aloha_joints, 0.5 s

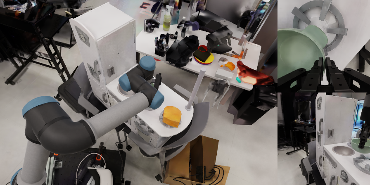R joints -214 -56 71 -106 -84 55, 686 -268 381, 7 9 -99, -100 -2 -8, 5. Camera 47 -404 1304, 56 14 -81, 24 -97 -1
[-3.734, -0.979, 1.245, -1.847, -1.458, 0.955, 0.06]

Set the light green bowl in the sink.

[-3.583, -0.854, 1.119, -1.810, -1.453, 0.637, 0.00]
